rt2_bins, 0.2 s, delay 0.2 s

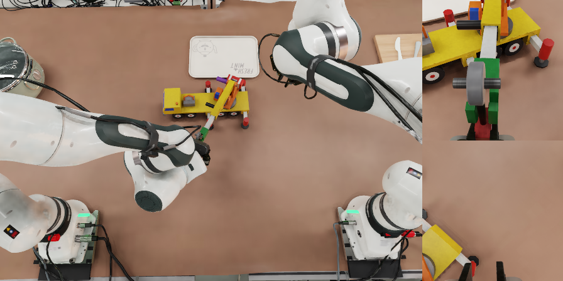R 401 -219 261, 0 0 -100, -69 -73 0, 25. L 233 60 124, 64 -31 -70, -41 -91 2, 14. Camera -86 10 1033, 35 1 -94, -1 -100 -1

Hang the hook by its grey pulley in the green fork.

0 128 128 128 128 128 128 182 128 128 127 128 128 128 255
